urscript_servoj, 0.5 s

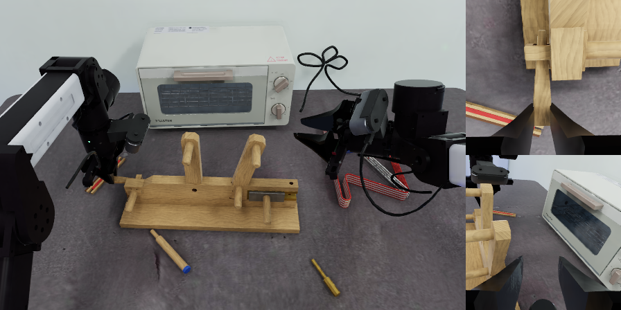R joints 9 99 65 12 -47 -29, 447 -109 206, 52 82 -25, 86 -48 19, 32. L joints -5 141 136 -83 -1 92, 482 264 63, 3 0 -100, -99 12 -3, 15. Camera -38 32 606, 73 -3 -69, -3 -100 0
servoj([0.1631, 1.7219, 1.1271, 0.2101, -0.8192, -0.5041]) # right
rq_move(163) # right
servoj([-0.0823, 2.4532, 2.3656, -1.4416, -0.0160, 1.6072]) # left
rq_move(211) # left

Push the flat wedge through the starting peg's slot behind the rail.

rq_move(161) # right
servoj([-0.1185, 2.4354, 2.3327, -1.4175, -0.0164, 1.5731]) # left
rq_move(255) # left
